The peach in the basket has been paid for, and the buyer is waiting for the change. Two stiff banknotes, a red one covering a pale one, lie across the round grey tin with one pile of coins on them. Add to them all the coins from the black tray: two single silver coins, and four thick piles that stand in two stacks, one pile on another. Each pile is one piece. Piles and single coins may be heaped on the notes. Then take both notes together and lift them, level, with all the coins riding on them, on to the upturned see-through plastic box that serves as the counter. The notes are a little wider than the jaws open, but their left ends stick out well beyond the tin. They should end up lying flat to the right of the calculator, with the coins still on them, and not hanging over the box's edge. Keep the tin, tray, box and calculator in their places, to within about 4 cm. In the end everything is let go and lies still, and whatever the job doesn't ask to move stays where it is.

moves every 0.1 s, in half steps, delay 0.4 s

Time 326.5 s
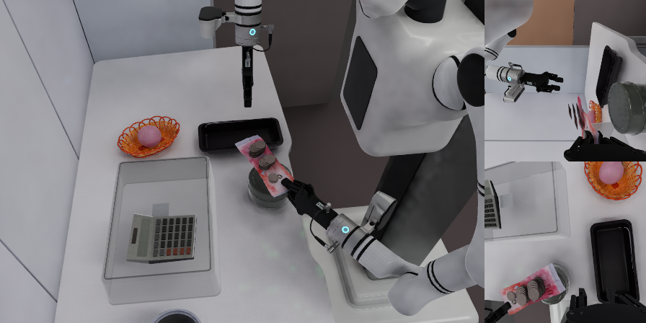C549 R509665438501597476497524597037e532599503 L528680387432500574500600500009e601630318

hold
L498498499
L494498499500498500492
L486500497500494500492
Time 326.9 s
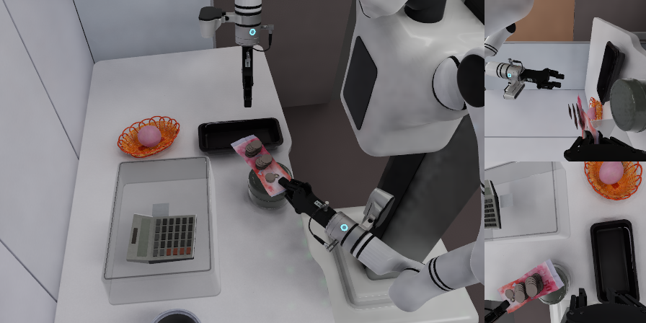C549 R509665438501597476497524597037e532599503 L527679387430500572500600500009e603630318

L480500495500490500492
L471498498503488499492
L468498500503486499492
L460498498502482501492
L455498498502480501492
L447498495503478499492
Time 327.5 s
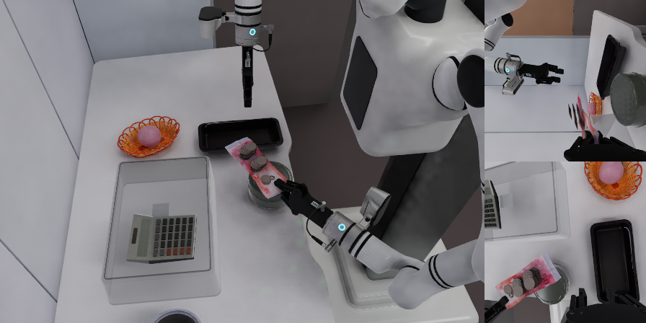C549 R509665438501597476497524597037e532599503 L524679386428501569500600499009e603630318

L445498496501476498492
L445498496500474500492
L445500496503474499492
L446502497504476500492
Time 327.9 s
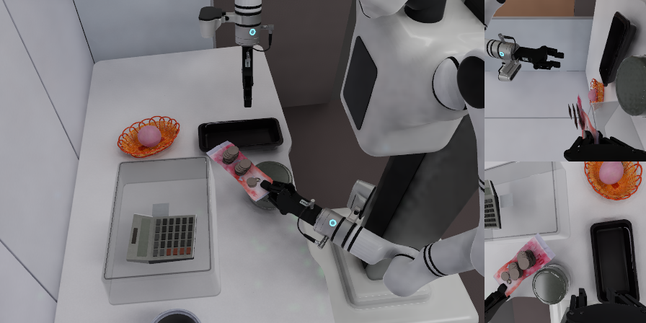C549 R509665438501597476497524597037e532599503 L516679384420500560500600500009e605632323

L449502496503476499492
L456502500503478499492
L461500500502480501492e480512535
L471504502502484501492e477510524
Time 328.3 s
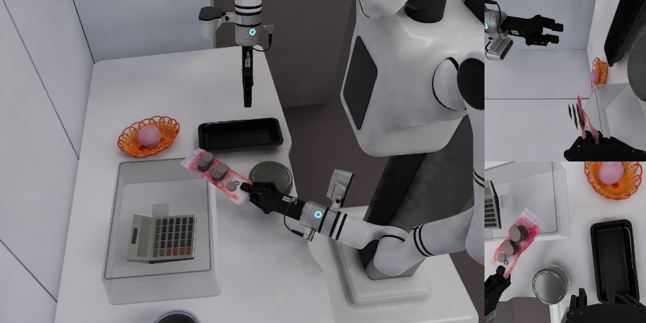C549 R509665438501597476497524597037e532599503 L505679383410500544500600499009e606635331

L477500500504488500492
L483502502502492501492
L486504501500494500492
L486508504
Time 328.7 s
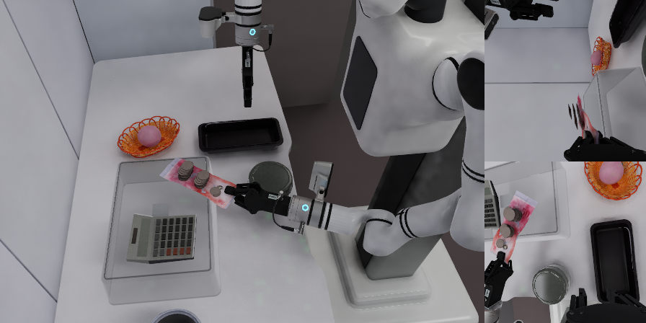C549 R509665438501597476497524597037e532599503 L495681381404501528500600499009e603637341

L485512503
L489516503501500498492
L494516503
L496516502498502499492
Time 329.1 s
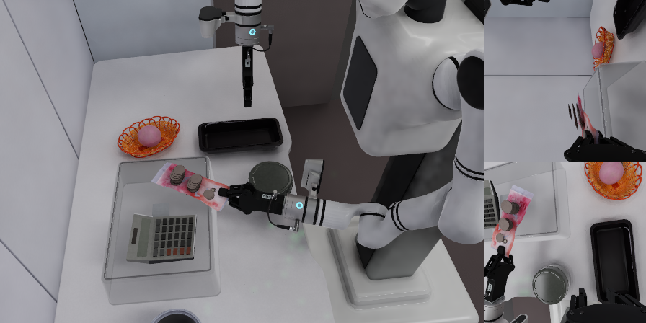C549 R509665438501597476497524597037e532599503 L492681380403500522500600500009e600638344

L495510501
L498504503500500500514
L499502502500500500505
L498502503500500500517
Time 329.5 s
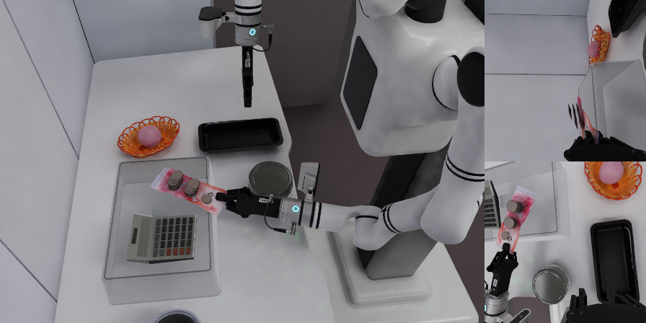C549 R509665438501597476497524597037e532599503 L490686380402502522502600500009e594639344

L500504504500502500512
L501502503500502500509
hold
L514502499
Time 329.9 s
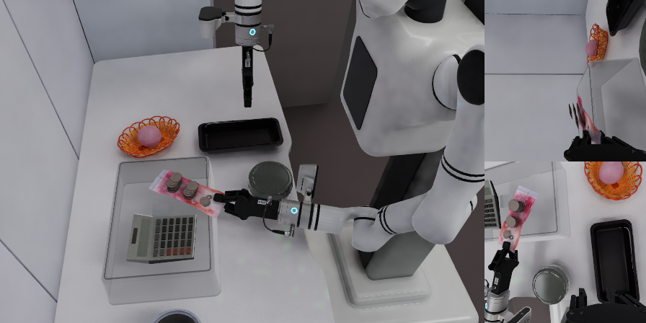C549 R509665438501597476497524597037e532599503 L490687380402502522502600499017e592640343

L528504495
L534504489
L529502489
L524502491
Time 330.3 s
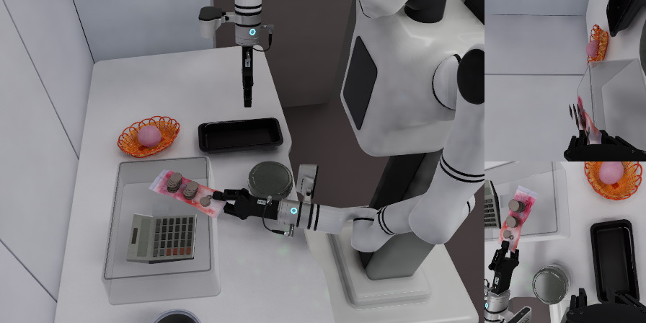C549 R509665438501597476497524597037e532599503 L490687380403502522502600500027e591640343

L516502493498506492511
L512502495495514485511e522482425
L512506486492518482507e518474409
L510510478493518480500
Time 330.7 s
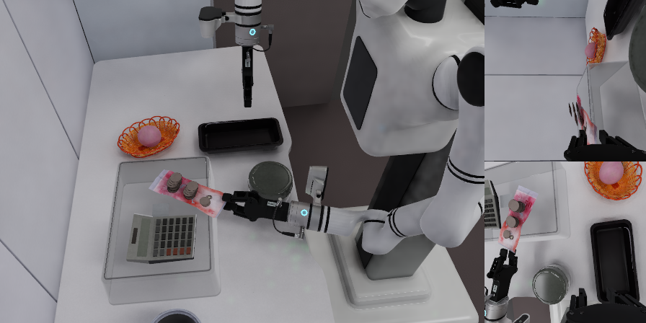C549 R509665438501597476497524597037e532599503 L496687378403502522502600499027e596639340

L507506483493514484500
L509508484493514484500
L510504487492516482500
L508504486493514484500
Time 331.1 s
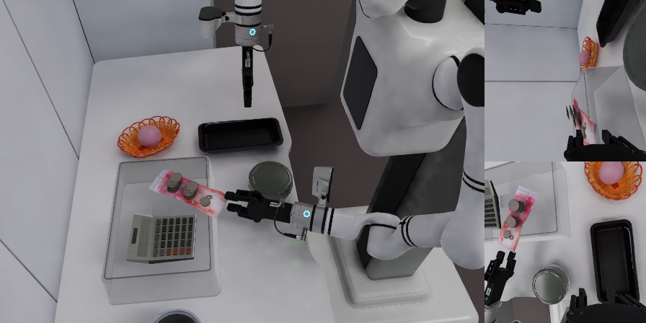C549 R509665438501597476497524597037e532599503 L497686378405510530509600497037e599636330

L505506491535498474500
L502506497577480459500
L498500499589474457500
L499500497588474458500
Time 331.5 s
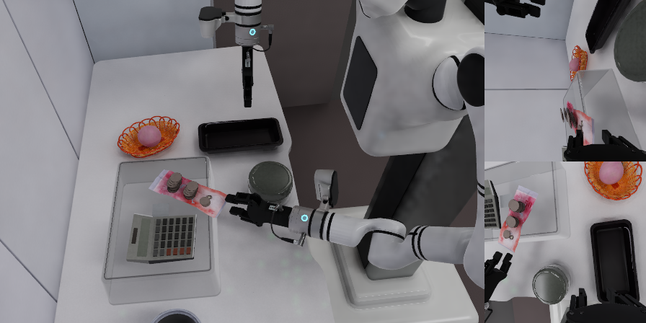C549 R509665438501597476497524597037e532599503 L499686376410522539520598492037e601630318

L499502497588474458500
L499502497588474458500
L499502497588474458500
L498502496587474457500
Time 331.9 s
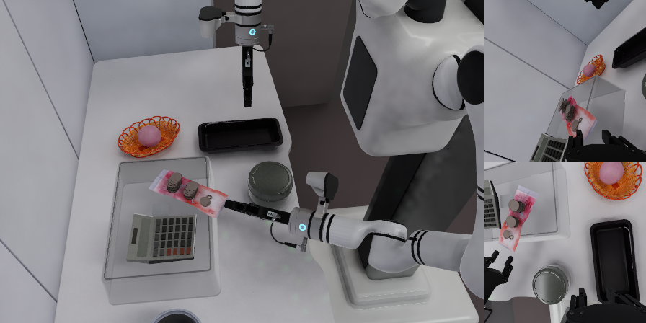C549 R509665438501597476497524597037e532599503 L499686375413526541544577545037e597627312

L499502497549486475500
L500500500510498494500e506500501
Le511502504
L503502502
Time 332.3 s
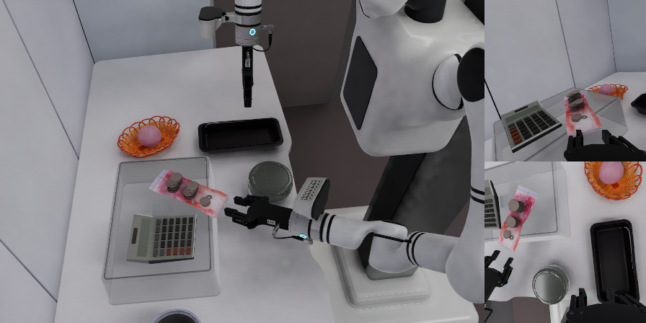C549 R509665438501597476497524597037e532599503 L499686375412525541545514588037e593627310

L502502504
hold
hold
hold
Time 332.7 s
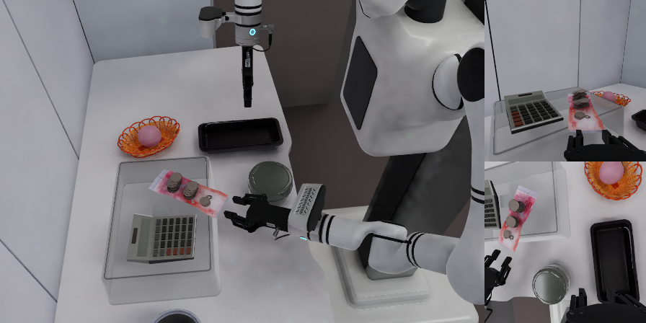C549 R509665438501597476497524597037e532599503 L499686374413526541543500590037e593626309

L494500503
L487502506
L483500509
L483500509
L481500510
L479502513500496500500
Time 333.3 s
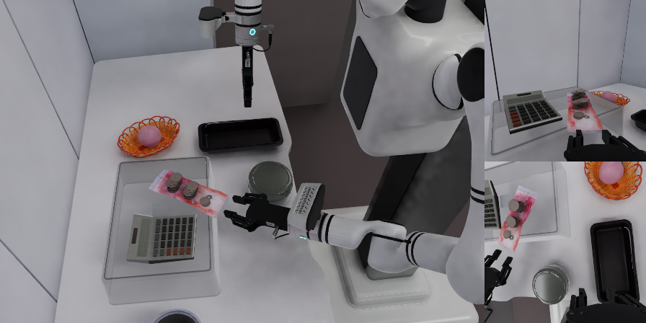C549 R509665438501597476497524597037e532599503 L498686375413526541543500590037e592627310

L477500517500492500500e514522536
L479500520503490499500e518524540
L481502521503492499500
L476502521503492499500
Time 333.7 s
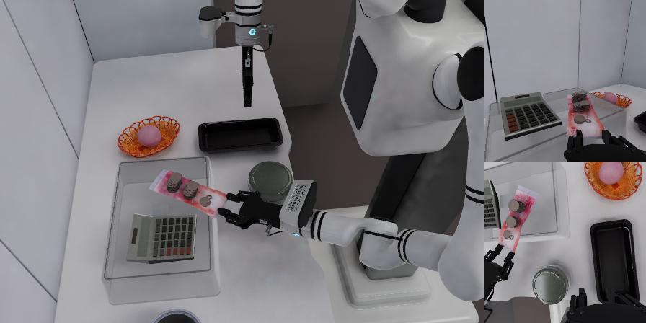C549 R509665438501597476497524597037e532599503 L495686377412526541542500591037e591628312

L474500517501490498500
L476500518501490498500
L477500519503492499500
L476500518503492499500
